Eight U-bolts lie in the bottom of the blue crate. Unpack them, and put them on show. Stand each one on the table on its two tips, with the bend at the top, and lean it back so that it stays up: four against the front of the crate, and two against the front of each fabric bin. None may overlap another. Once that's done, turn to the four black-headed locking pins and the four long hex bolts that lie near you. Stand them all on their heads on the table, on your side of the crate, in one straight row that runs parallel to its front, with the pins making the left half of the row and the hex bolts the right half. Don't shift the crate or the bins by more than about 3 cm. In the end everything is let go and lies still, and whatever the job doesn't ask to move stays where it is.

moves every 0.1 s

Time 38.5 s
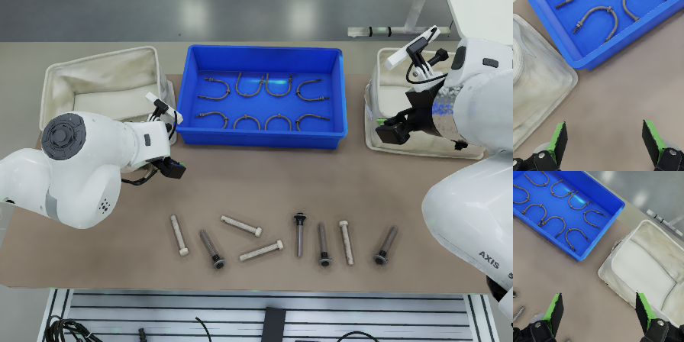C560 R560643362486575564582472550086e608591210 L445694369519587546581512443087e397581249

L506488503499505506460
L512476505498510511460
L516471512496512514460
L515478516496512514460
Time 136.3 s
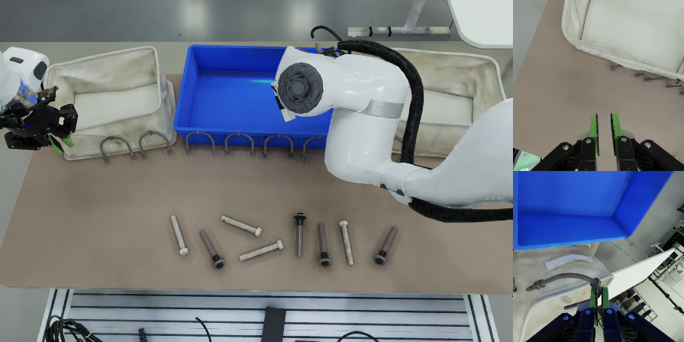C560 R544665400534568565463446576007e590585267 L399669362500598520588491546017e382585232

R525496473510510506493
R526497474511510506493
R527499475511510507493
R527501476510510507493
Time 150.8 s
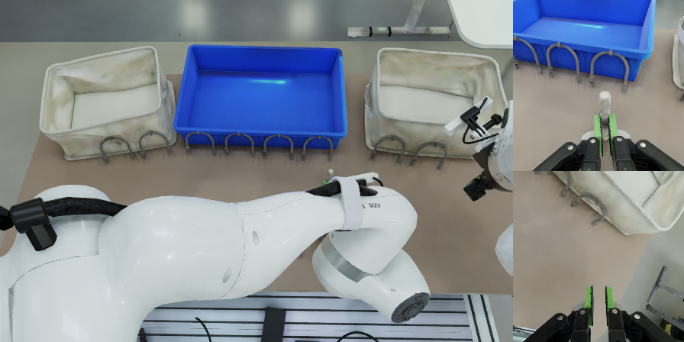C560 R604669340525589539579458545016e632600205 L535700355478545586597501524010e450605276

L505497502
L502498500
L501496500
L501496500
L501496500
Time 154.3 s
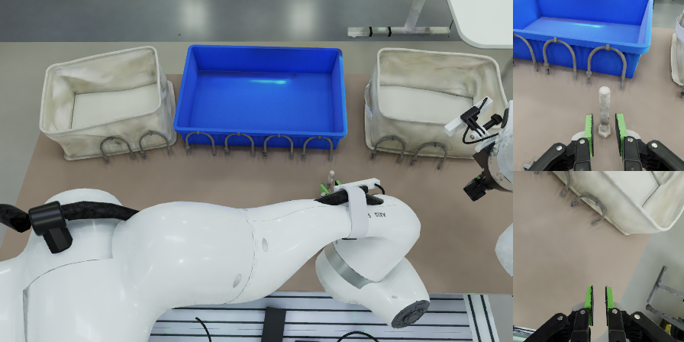C560 R604669340525589539579458545016e632600205 L537703353479543588597500524028e452607275

L504500466494502500500
L503498468489503499500
L503498473486503498500
L504500473487504499500
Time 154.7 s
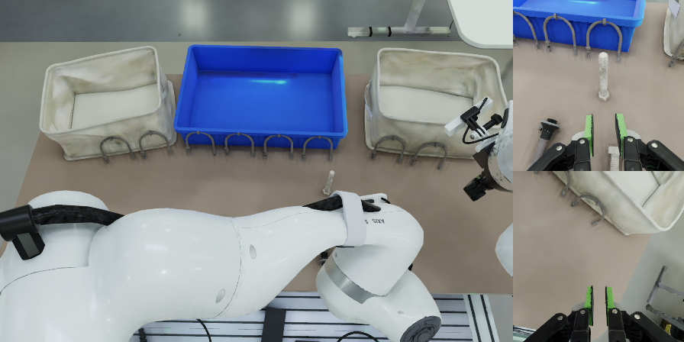C560 R604669340525589539579458545016e632600205 L540702340483556581598502519028e448603273

L506502470487504499500
L506501469487504498500
L505500474487504498500
L503501478489504499500
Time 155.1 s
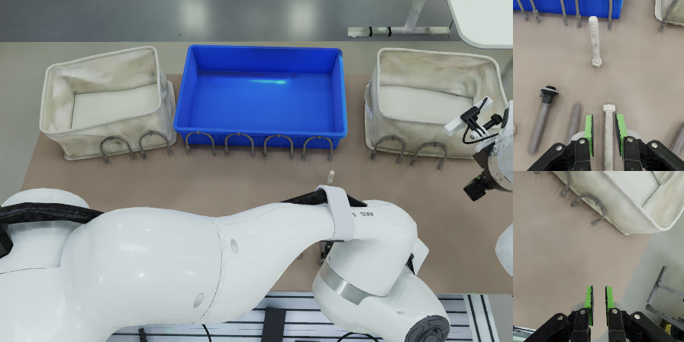C560 R604669340525589539579458545016e632600205 L543703328490570570599502513028e444599272

L503502482491503499500
L502500490495501499500
L501500491496501500500
L501501491496502500500
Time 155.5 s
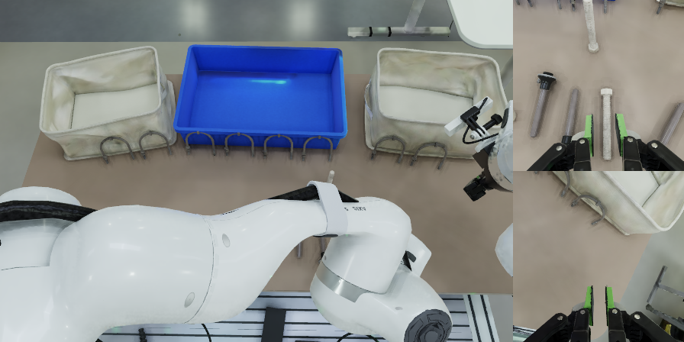C560 R604669340525589539579458545016e632600205 L544704323492576565599501510028e442598272

L502500490496502499500
L501500492496501499500
L501500492496501500500
L501500493496501500500
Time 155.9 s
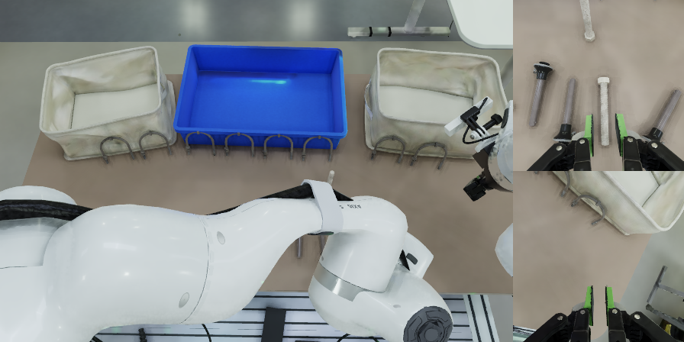C560 R604669340525589539579458545016e632600205 L545704320494579561600501508028e442597271

L502500493497501499500
L501500494
L499500497
hold
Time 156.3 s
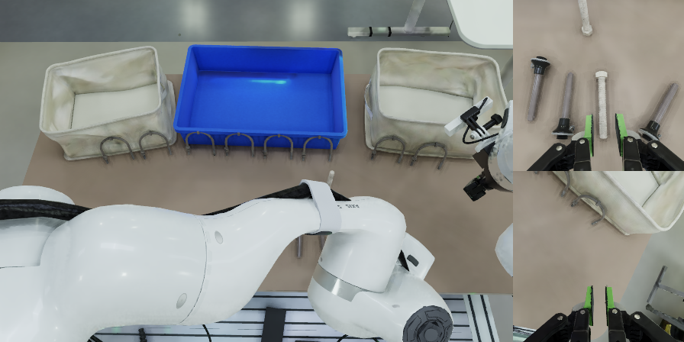C560 R604669340525589539579458545016e632600205 L545704318496580559600500507028e441597271

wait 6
L500506502499500501500
L499511504
L500513505
L502509504
